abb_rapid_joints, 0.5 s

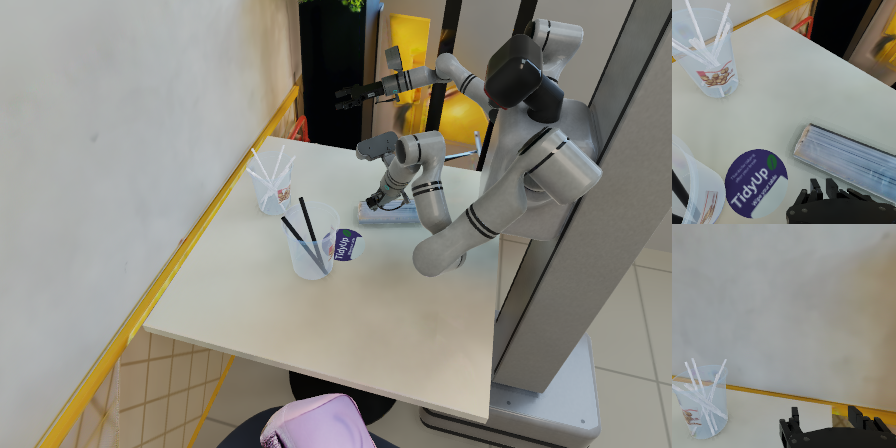R joints 9 114 -57 -86 -110 -52 122, 510 -326 199, 92 26 -30, 27 -96 -1, 64. L joints -36 -115 104 116 142 101 -191, 312 26 127, 27 -38 -88, -74 -67 7, 14. Camera 166 910 963, 20 -67 -71, -96 -28 0
T_ROB_R: MoveAbsJ [8.8,114.2,-57.1,-85.6,-109.8,-52.1,122.0], vmax, fine, tool0;
T_ROB_R: g_MoveTo 64.2;
T_ROB_L: MoveAbsJ [-35.7,-114.9,104.1,115.5,142.2,100.6,-191.0], vmax, fine, tool0;
T_ROB_L: g_MoveTo 13.8;

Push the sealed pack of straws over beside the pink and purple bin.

T_ROB_L: MoveAbsJ [-50.7,-117.5,110.2,102.5,143.0,97.1,-197.3], vmax, fine, tool0;
T_ROB_L: g_MoveTo 7.0;
